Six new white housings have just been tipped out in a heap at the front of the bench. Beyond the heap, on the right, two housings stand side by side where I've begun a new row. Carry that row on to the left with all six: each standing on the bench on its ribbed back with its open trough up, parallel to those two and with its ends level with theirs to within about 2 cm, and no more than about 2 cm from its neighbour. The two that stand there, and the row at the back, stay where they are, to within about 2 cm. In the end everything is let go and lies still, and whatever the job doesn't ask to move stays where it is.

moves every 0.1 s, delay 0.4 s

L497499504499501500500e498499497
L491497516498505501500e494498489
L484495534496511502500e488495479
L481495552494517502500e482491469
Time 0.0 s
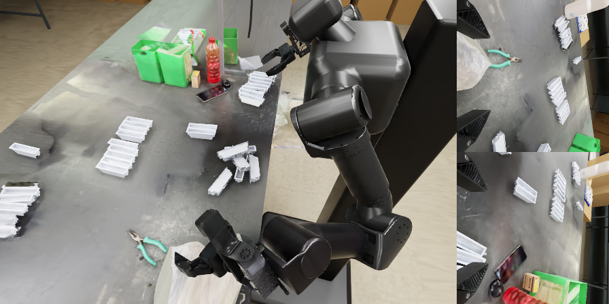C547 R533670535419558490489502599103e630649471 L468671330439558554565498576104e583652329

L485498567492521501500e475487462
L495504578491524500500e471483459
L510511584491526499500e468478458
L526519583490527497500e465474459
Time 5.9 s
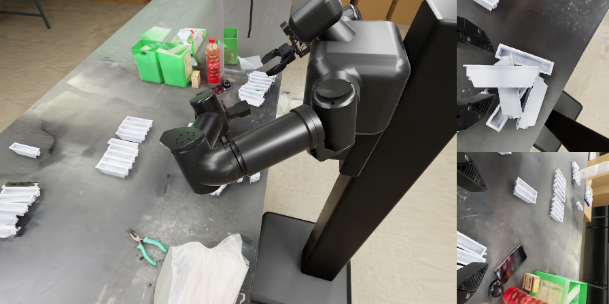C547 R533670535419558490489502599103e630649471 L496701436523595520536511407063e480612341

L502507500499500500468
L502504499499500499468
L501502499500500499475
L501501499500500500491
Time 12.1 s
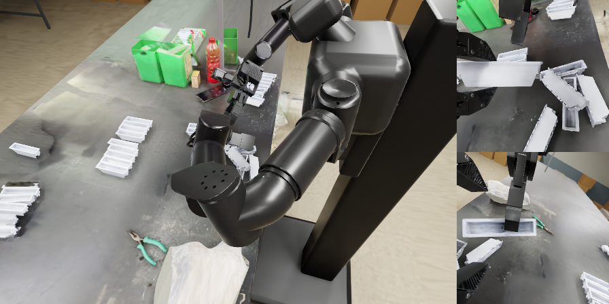C547 R489673433459552425472572564103e571608539 L478678427488576564477560424038e496599306

hold
R500501498500500501460 L501499502
R499502497501500501460 L501498503
R500502496501500501460 L501497504
R500501496500500501471 L501497504
R501502496500499500487 L501496504
R501502496500499500495 L502496504
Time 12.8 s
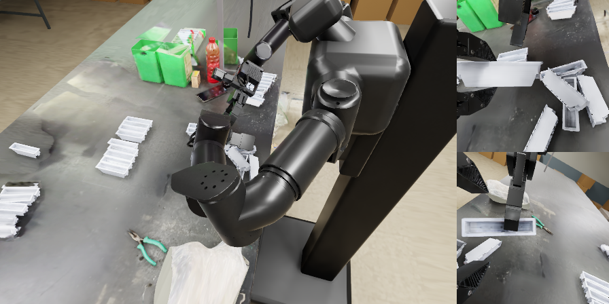C547 R489674433459552425472571564093e571609539 L478677427488576564477560424038e496599306

R500503496500500500494 L501496505
R500503497 L501496505
R500503497 L501496505
R499503497 L501496504
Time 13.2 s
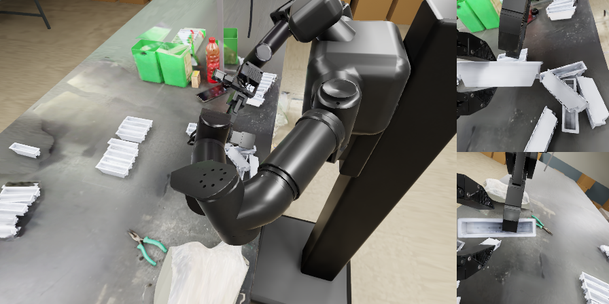C547 R488674432458552425472571565058e570609538 L478677428488576564477560423038e496599307

R500503497500500501490 L501496504
R500503498500500501491 L501496504
R501502499500499500471 L501497503
R500501499500499500475 L501498502
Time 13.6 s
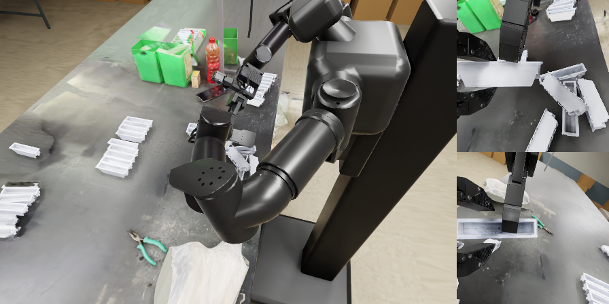C547 R488675430459552425472571564053e569610538 L479676429488576564477560424038e495599308

R500500499500500500482 L500498501
R500499499500500500493 L500498501
R500499499500500500493 L500499502
R501499499500500500494
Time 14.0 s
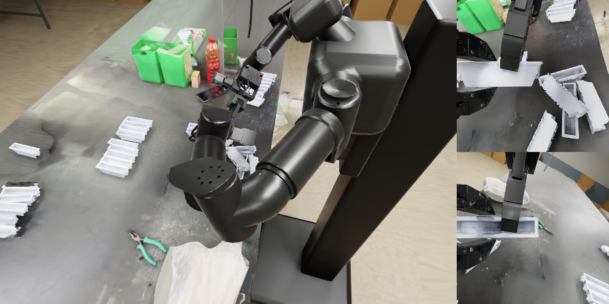C547 R488676430458551425472571565034e568611538 L479675430488576564477560424038e494599308

R501499499500500500504
hold
hold
L501498500500500500523
L501498500500500500523
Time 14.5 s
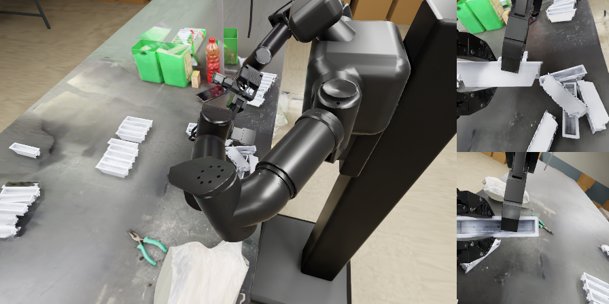C547 R488676430458552425472571565028e568611538 L479675430488576563477560423038e494599308

L500499500500500500518
L499501498500500500507
L502492490
L506483482
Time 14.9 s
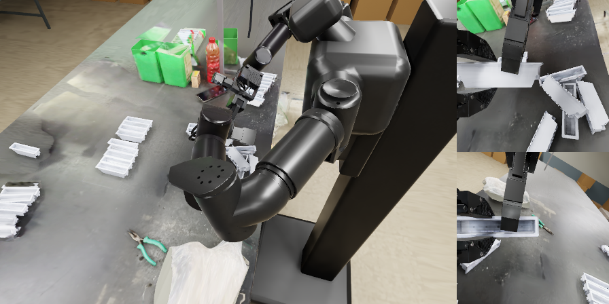C547 R488676429458552425472571565028e568611538 L479675431489576564477560424048e494599308

L506476483
L504475486
L501484492
L499494497
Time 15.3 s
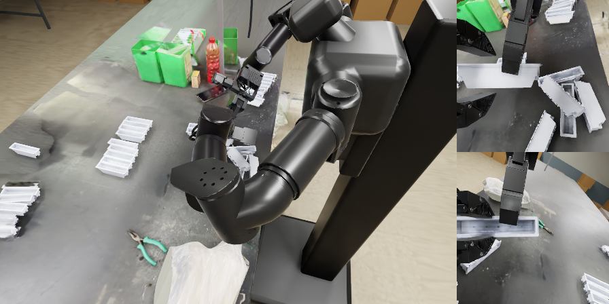C547 R488676429458552425472571565028e568611538 L481673428489576564477560424060e496598306

hold
hold
hold
R497504500501500499500e496500499
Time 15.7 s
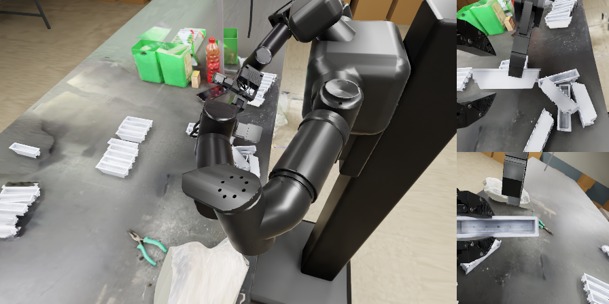C547 R488676429458552425472571565028e568611538 L482665424489576564477561424060e502595301

R492514501504502496500e485500496
R485527504509504491500e471499492
R480538508514504488500e459495488
R476544515520504487500e449488483
R476546526525505486500e444480478
R475541539529505487500e445472474
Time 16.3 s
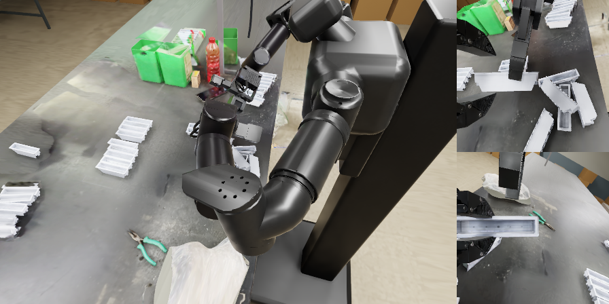C547 R486680430459557428477570568028e564611536 L482665424489576564477560424060e502595301

R473532553533506489500e449467471
R472518561533506492500e456464470
R473504560529505495500e466465472
R476495552524505497500e476471477
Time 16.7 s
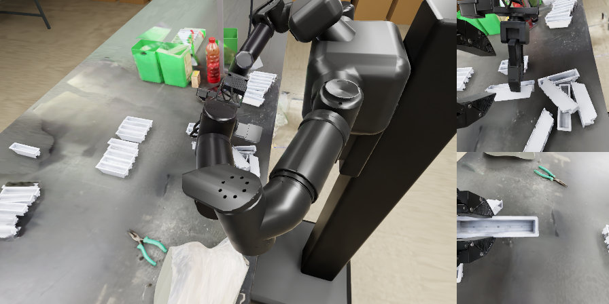C547 R479698438469582452497550587028e545606530 L482665424489576564477560424060e502595301

R484493534515503499500e486481485
R492496514506501500500e494492493
R498500505
hold
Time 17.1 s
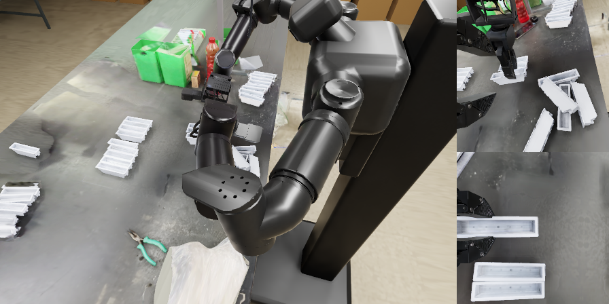C547 R470705461479597493510509599028e529593519 L482665424489576564477560424060e502595301

hold
hold
L499501501500498498500e499501501
L496504503501493493500e496503503
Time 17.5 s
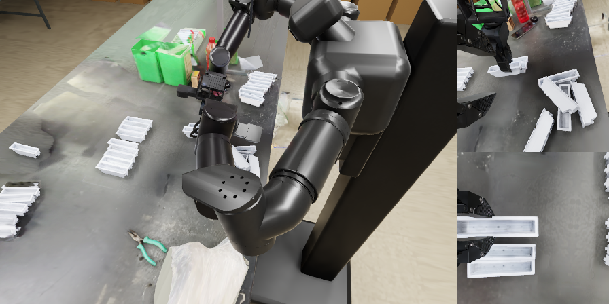C547 R467704467479598502512501599028e526589516 L482665424489576564477560424060e502595301

L492510506502486487500e493506506
R500500500500500500490 L489519506501480481500e491509509
L489529503499475477500e489512511
R500500500500500500504 L490541496496472474500e489515513
L497552488493471473500e490517513
L504559480489471473500e491519514
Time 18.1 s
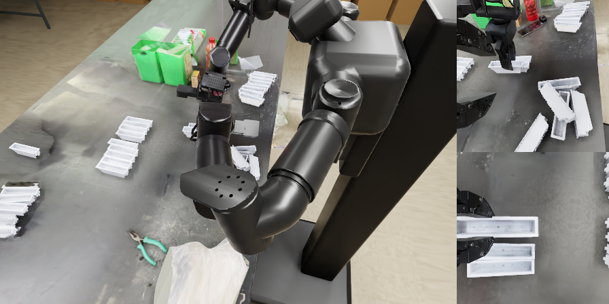C547 R467704467479598502512500599028e526589516 L480668425490577563497564423060e500597302

R500500500500500500490 L515561474487473473500e492519513
L523557470486477475500e494519512
R500500500500500500504 L527549470486482479500e496517510
L526536476488487484500e497514509
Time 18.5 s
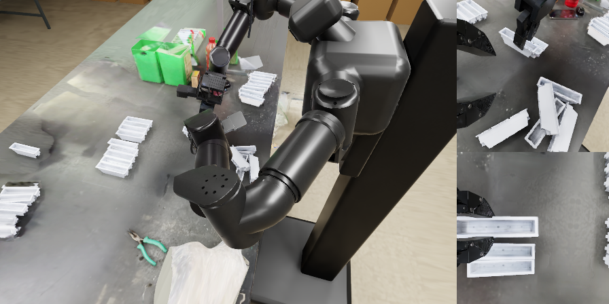C547 R467704467479598502512500599028e526589516 L476681423493583556544553428060e497602306

L518521486492492490500e498509506
R500500500500500500490 L508508496497497496500e499504503
L501502500
R500500500500500500504
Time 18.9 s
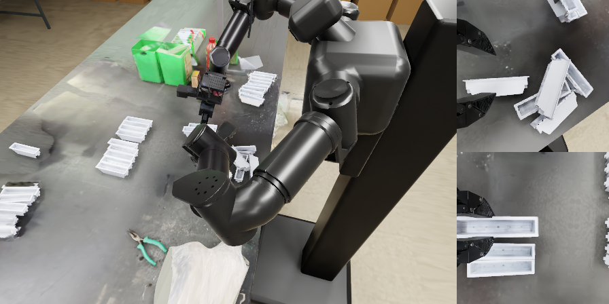C547 R467704467479598502512500599028e526589516 L484706409510593537582514444060e494609311

hold
hold
R500506501500500500490 L498506500
R499512502 L498511500
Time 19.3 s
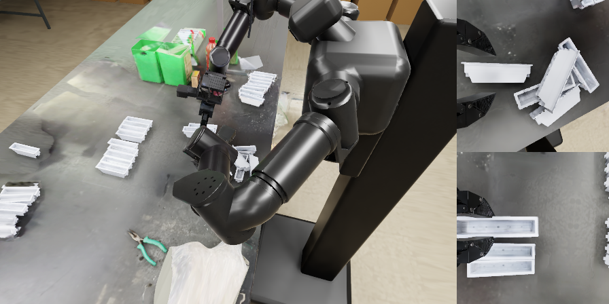C547 R467704467479598502512500599028e526589516 L488709407514594533585506447060e494611312

R499515502500501500504 L498513500
R499515502 L499514499
R499515502 L498514499
R500515501 L499515499
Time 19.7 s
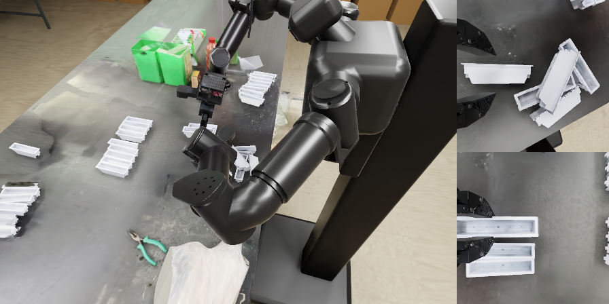C547 R467705467479598503512500599028e526590516 L487710407514593533585506448060e494611312

R500515500500501500490 L500516500
R500515499 L501516500
R500511499499500500504 L501512500
R500508500 L501509500
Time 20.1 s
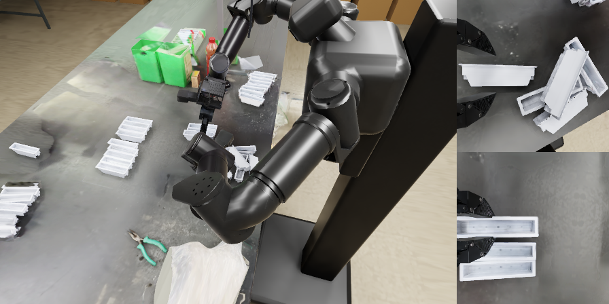C547 R466711468479598503513500599028e525593515 L486715407513593533585506448060e493613314

R499507500 L500509500
R500506500500500500514 L501507499499500501472
R500503499500500500505 L501504499499500501472
L502501500500500500478
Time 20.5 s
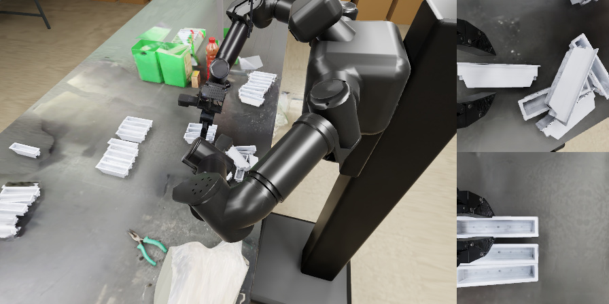C547 R466716468479598503513500599028e525596514 L486720407514593533585506448060e493615315

L501501500500500500491
L501501500500500500493
L501501500500500500494
R499488500 L501489500500500500494
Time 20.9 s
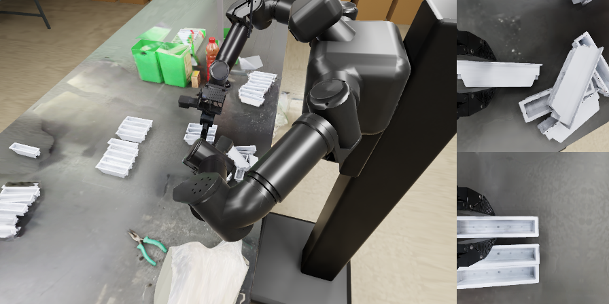C547 R467718468480598503513500599034e524597513 L486722407513594532585506448040e493616316

R499476500 L501477499
R506465492495495500507 L499468506506503505490
R514461483490490500507 L498465513512506511490
R518460480488489500522 L502466513514507512504
R518460479488489500519 L505468512513507511500
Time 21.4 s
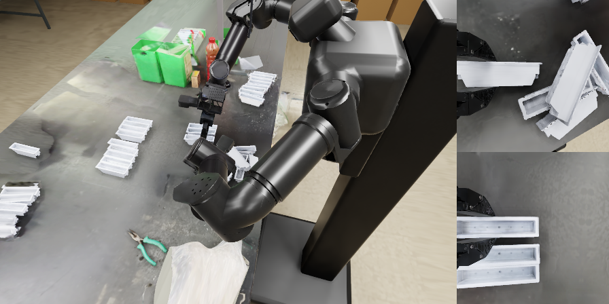C547 R467717468480598503513500599033e524597513 L487721407513594532585506448039e493616316

R519460478488488500514 L505469512513507511500
R519461478488488500505 L505468513513508511500
R519461479488489500500 L505468512513508511500
R519462479488489500500 L504468513513507512500
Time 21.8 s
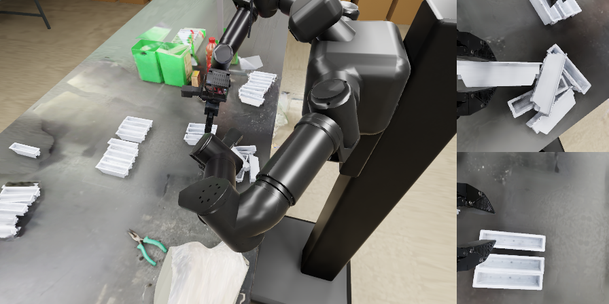C547 R473702461482597487501514599047e531588520 L487706412504589546578526443039e498610308

R520462478488488500500 L504469512513507512490
R520462478488488500500 L505469513513507511504
R520462479488489500500 L505470512513507511500
R520462479488489500500 L505469513513507511500
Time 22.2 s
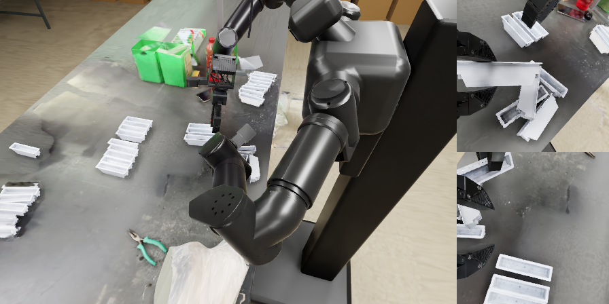C547 R482687452487593467485531594056e537582526 L489693419497578562565549442039e504607301

R520462479488488500500 L505470513513507511500
R520463479488488500500 L505470513513507511500
R511477488494493500500 L503483507507504506500
R503492497 L500496501
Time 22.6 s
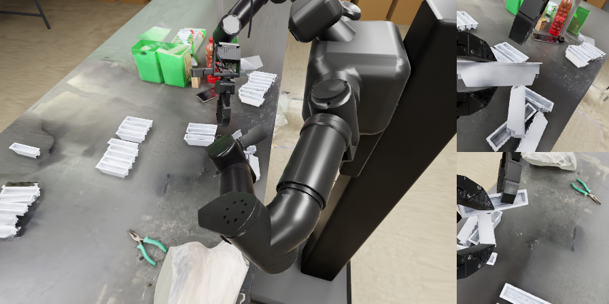C547 R491673442495586449470547583056e542578529 L491680425492563577549570448039e509604297

hold
hold
hold
R501500500 L498498500
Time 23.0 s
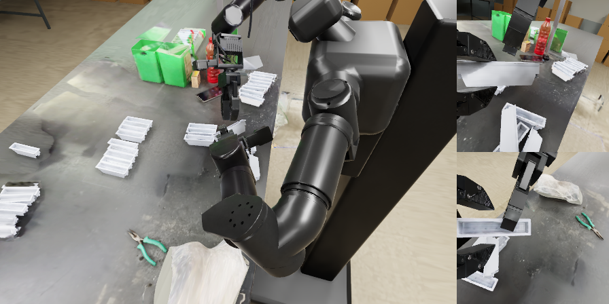C547 R497662436502579439461557572056e544576530 L493671429492551586537581455039e511603295

R502502499 L498497501
R503503499499499499500 L498496502
R503504499 L498495502
R502504499 L498495503
R502503499 L498496502
R502504499 L498496502
R502505499 L498495503
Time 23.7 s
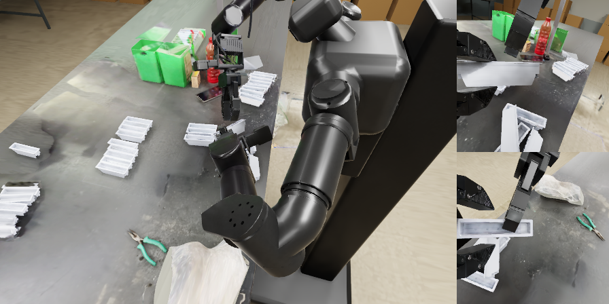C547 R498662436503579439460557572056e544576530 L493670429492551585537581455039e511603295

R502505498 L498495503
R502504498 L499495503
R503504498500499499487 L499496502
R502504499500499499487 L499496503
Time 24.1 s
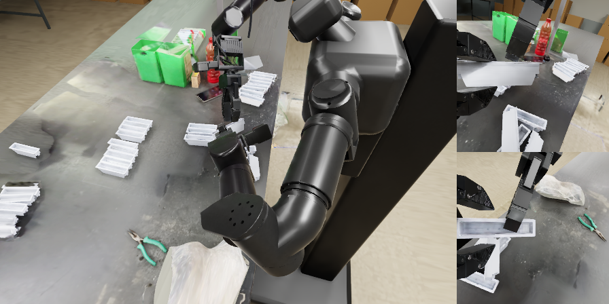C547 R498663435503579438460558571056e544577530 L492669429492551585537581455039e510603295

R501503499500500500468 L499497502
R501502500500500500474 L499497502
R501501500500500500482 L500498501
R501500499500500500493 L500498501
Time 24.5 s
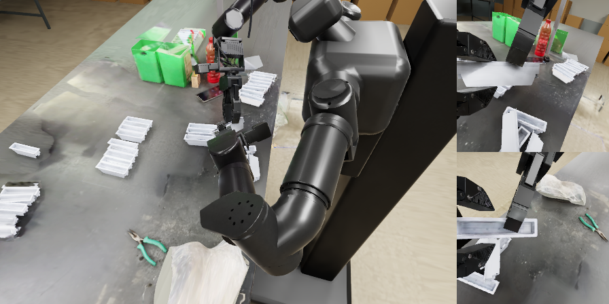C547 R499664434504579438460558571051e543577529 L492668430492551585537581455039e510603296

R501500499500500500493 L499498501
R501500499500500499493 L499498501
L499498501501500501490
R501500499500500500504 L499498501501500501504
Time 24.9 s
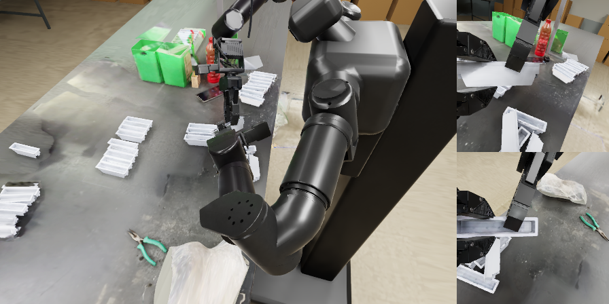C547 R499665435504579439460557572028e543578529 L492668430492551585537581455039e510603296

R501500499500500500490 L500498501
hold
R502500499500500500504
hold
R502500499500500500490
hold
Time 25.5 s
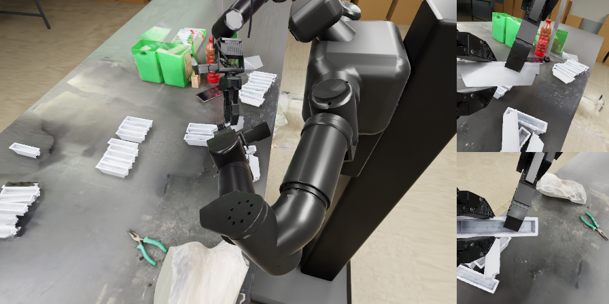C547 R498665435504579439460557572028e543578529 L491668430492551585537581455039e510603296

R502500499500499499504
L501499500500500500522
R501500499500499500490 L501498500500500500522
L501499500500500500518
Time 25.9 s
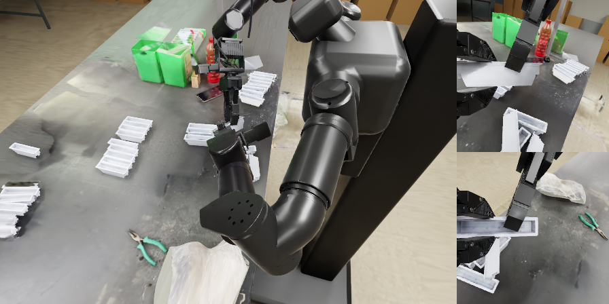C547 R498665435503579439460557572028e543578529 L491668430492551586537581455039e510603296

R499500501500500500504 L500502498499500500507
L505495489
R499500501500500500490 L510488480
L509481480
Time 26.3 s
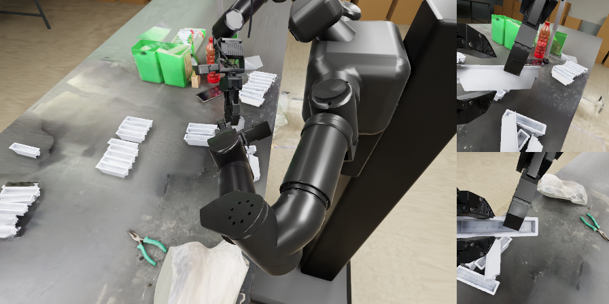C547 R499665434504579439460558571028e543578529 L492667431492550586536582456053e510603296

R499501501500500500504 L506478483
L503486491
R500500500500500500490 L500495496
hold
